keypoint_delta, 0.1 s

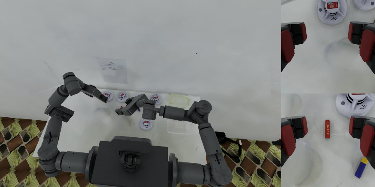R -123 1237 648, -42 83 37, 67 1 74, 106. L -313 1173 691, 14 95 27, 89 -1 -46, 106. Camera 1271, 1 85 53, 100 -1 0

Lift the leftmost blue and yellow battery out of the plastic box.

R501495500502500503496500496 L500500500500500500500500500
